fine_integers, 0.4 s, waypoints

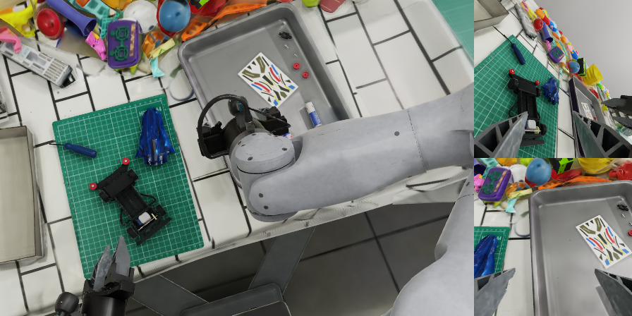R 386 -100 113, 61 1 -79, -1 -100 -2, 78. L 233 141 111, 88 -31 -36, 7 -65 75, 46. Camera 95 -18 1105, 22 -7 -97, -29 -96 0
38597,-9988,11323,-29578,340,-10049,7840,23255,14071,11136,20524,6299,11810,4586

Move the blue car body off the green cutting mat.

39116,-3941,9838,-29920,1045,-9485,7840,18995,13326,9039,19382,7535,11176,4056
